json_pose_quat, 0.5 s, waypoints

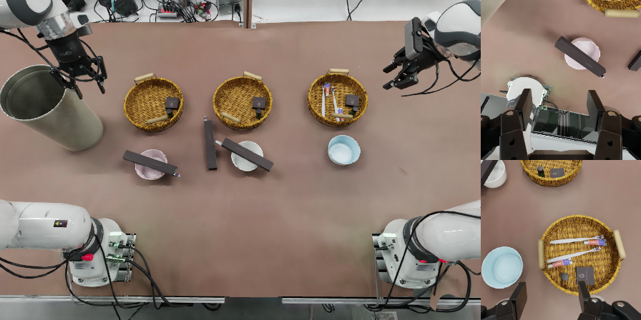R 484 -439 272, 6 41 -91, 99 -16 0, 60. L 391 476 330, -40 -9 -91, 33 -94 -5, 59. Camera -93 26 1054, 35 1 -94, 0 -100 -1
{"right": {"position": [0.484, -0.439, 0.272], "rotation": [0.140, -0.744, -0.633, -0.160], "gripper": 0.060}, "left": {"position": [0.391, 0.476, 0.330], "rotation": [0.011, 0.964, 0.167, -0.207], "gripper": 0.059}}

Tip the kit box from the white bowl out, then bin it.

{"right": {"position": [0.484, -0.439, 0.271]}, "left": {"position": [0.347, 0.271, 0.256], "rotation": [0.021, 0.940, 0.330, -0.079], "gripper": 0.060}}
